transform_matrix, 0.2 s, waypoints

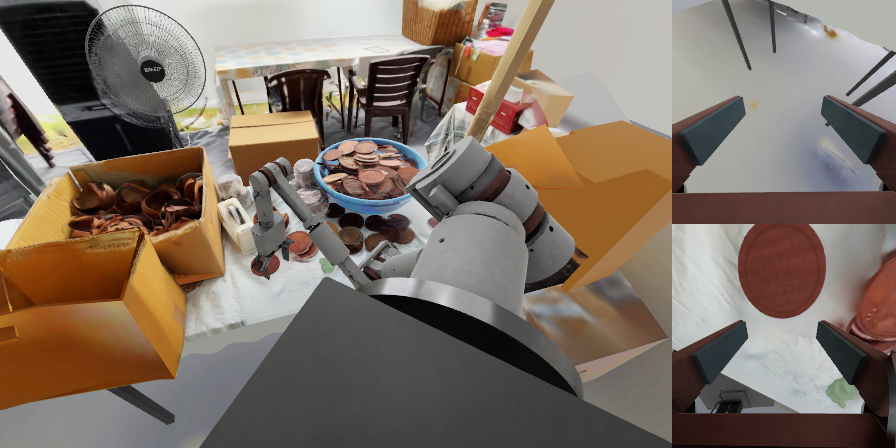R 496 -425 25, 2 0 -100, -9 -100 0, 74. L 646 397 -81, 75 0 -66, 2 -100 2, 78. Base. Head -60 44. Camera 81 -52 727, 35 -62 -70, -87 -50 0
right matrix: 0.996 -0.092 0.016 0.496 -0.092 -0.996 0.000 -0.425 0.016 -0.001 -1.000 0.025; gripper: 0.074
left matrix: 0.660 0.017 0.751 0.646 0.026 -1.000 -0.001 0.397 0.751 0.020 -0.660 -0.081; gripper: 0.078
base: 0.000 0.000 0.000
head: -1.047 0.768

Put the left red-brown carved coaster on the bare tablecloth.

right matrix: 0.996 -0.086 0.015 0.500 -0.086 -0.996 0.003 -0.427 0.015 -0.004 -1.000 0.017; gripper: 0.077
left matrix: 0.660 0.018 0.751 0.646 0.028 -1.000 -0.001 0.397 0.751 0.021 -0.660 -0.082
base: 0.000 0.000 -0.001
head: -1.043 0.768
